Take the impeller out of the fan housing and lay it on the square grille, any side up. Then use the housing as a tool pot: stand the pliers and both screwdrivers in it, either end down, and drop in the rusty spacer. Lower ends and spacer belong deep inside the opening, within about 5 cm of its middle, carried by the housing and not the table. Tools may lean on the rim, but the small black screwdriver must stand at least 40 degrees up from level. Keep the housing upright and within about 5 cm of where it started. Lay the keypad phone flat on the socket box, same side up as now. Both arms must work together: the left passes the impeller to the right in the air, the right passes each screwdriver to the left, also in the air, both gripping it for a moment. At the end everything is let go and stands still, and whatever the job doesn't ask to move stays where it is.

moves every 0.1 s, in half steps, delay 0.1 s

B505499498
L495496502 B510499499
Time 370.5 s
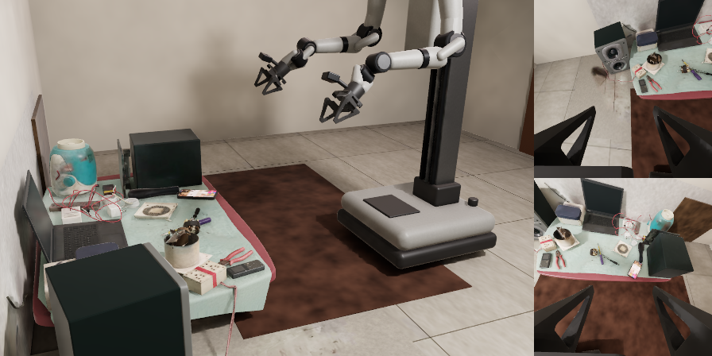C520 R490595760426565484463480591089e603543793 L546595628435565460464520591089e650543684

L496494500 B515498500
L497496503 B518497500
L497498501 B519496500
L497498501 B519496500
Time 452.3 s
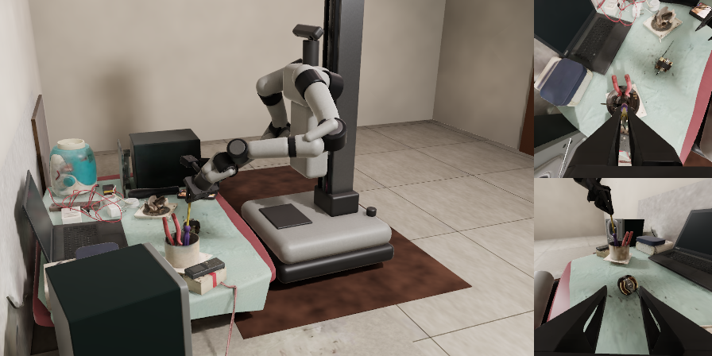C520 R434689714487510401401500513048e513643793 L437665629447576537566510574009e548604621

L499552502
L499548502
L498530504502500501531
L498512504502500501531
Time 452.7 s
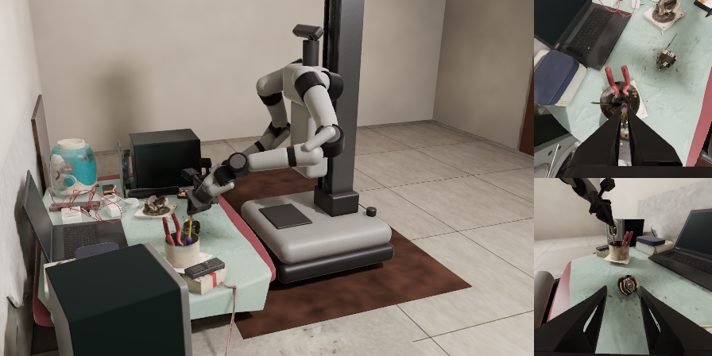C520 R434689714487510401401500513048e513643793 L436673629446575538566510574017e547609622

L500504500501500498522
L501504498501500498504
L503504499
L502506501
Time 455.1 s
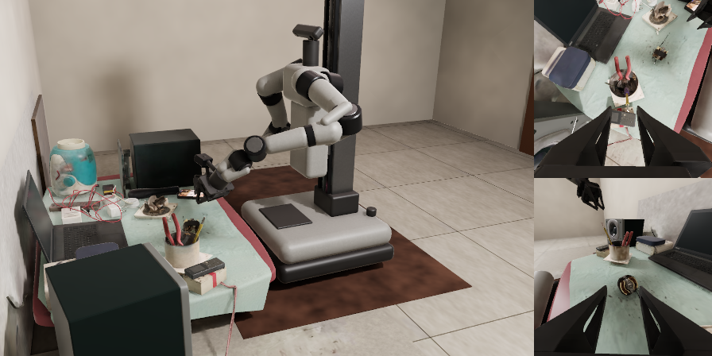C520 R434689714487510401401500513048e513643793 L450656616447576537566510574038e559590616

L497496501
hold
hold
hold
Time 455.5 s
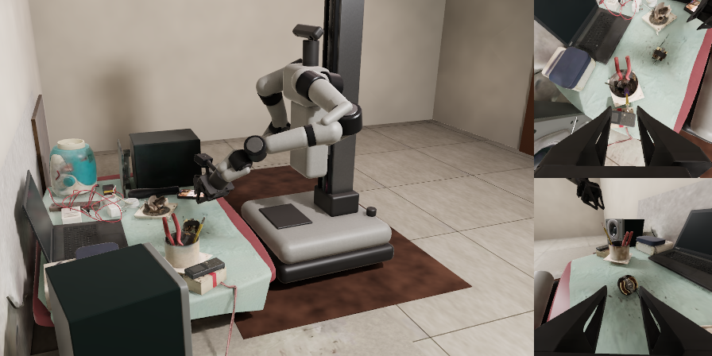C520 R434689714487510401401500513048e513643793 L450656616447576537566510574038e559590616

hold
hold
hold
hold
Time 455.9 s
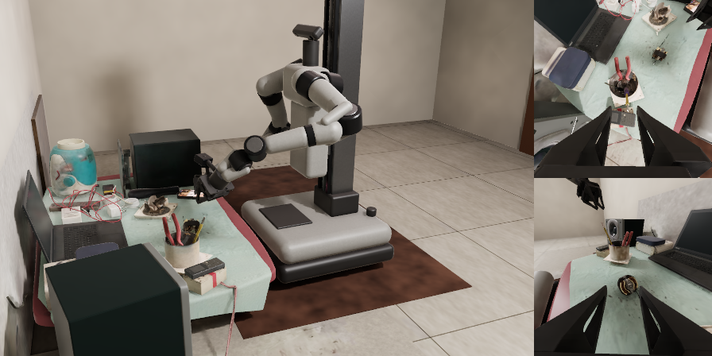C520 R434689714487510401401500513048e513643793 L450656616447576537566510574038e559590616

hold
hold
hold
hold
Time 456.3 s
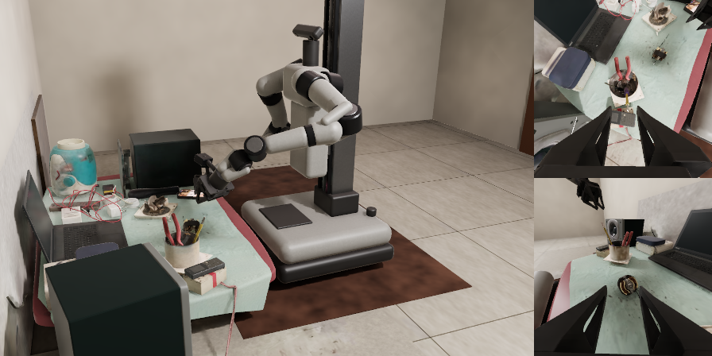C520 R434689714487510401401500513048e513643793 L450656616447576537566510574038e559590616

hold
hold
hold
hold
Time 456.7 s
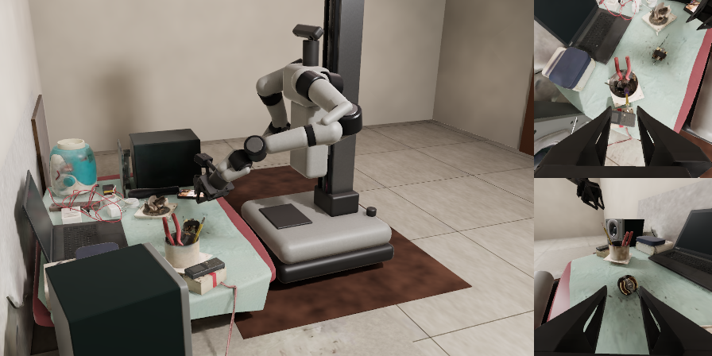C520 R434689714487510401401500513048e513643793 L450656616447576537566510574038e559590616

done
